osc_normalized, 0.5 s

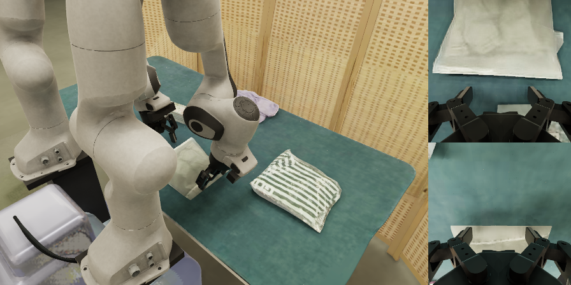R 283 -201 21, -1 34 -94, -100 -5 -1, 85. L 268 27 23, 4 -31 -95, -100 -7 -2, 85. Camera -196 -708 721, 54 56 -62, 72 -69 0

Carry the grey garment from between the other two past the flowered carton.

[-0.001, -0.003, -0.001, 0.000, 0.000, 0.000, -1.00, 0.002, -0.002, 0.001, 0.000, 0.000, 0.000, -1.00]
